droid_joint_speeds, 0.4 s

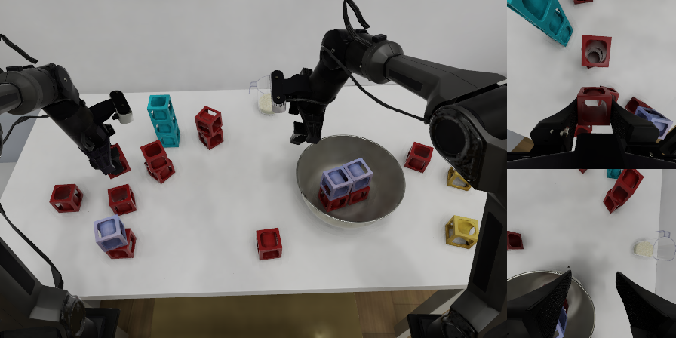R joints 25 115 -90 13 57 -72, 397 -72 140, 14 30 -94, 99 1 15, 68. L joints 7 101 -63 -12 53 70, 332 303 105, 8 -14 -99, -85 -53 1, 45. Camera -123 0 695, 59 2 -81, 1 -100 -2

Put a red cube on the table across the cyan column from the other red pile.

[-0.19, -0.19, 0.28, -0.07, 0.14, -0.49, 0.32, 0.03, 0.35, -0.48, 0.07, 0.03, -0.58, 0.80]
